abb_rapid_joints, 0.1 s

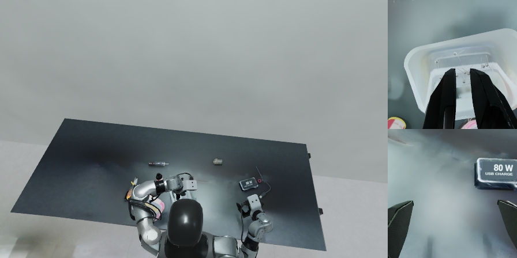R joints -7 -22 -41 -29 -15 51 81, 238 -275 107, 72 32 -62, 40 -92 -2, 82. L joints -94 45 -81 -4 -60 67 -27, 269 44 70, 2 -23 -97, -98 -17 2, 14. Camera -98 -9 1217, 57 2 -82, 7 -100 2
T_ROB_R: MoveAbsJ [-6.8,-22.0,-40.8,-28.5,-15.4,50.9,80.8], vmax, fine, tool0;
T_ROB_R: g_MoveTo 81.8;
T_ROB_L: MoveAbsJ [-94.2,44.5,-80.5,-4.4,-60.3,67.2,-27.2], vmax, fine, tool0;
T_ROB_L: g_MoveTo 13.8;

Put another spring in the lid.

T_ROB_L: MoveAbsJ [-93.5,43.0,-81.0,-2.9,-59.0,65.9,-26.6], vmax, fine, tool0;
T_ROB_L: g_MoveTo 13.5;
